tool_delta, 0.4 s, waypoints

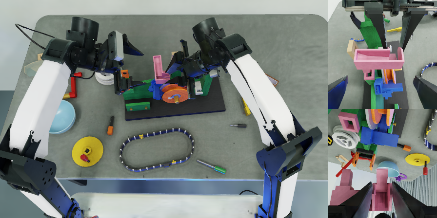R 5 606 387, -69 72 8, 10 21 -97, 23. L -72 571 396, 79 59 19, 9 19 -98, 86. Camera 851, -1 90 43, 100 1 0

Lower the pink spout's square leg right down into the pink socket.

R499506508497502504477 L499500501500500500501
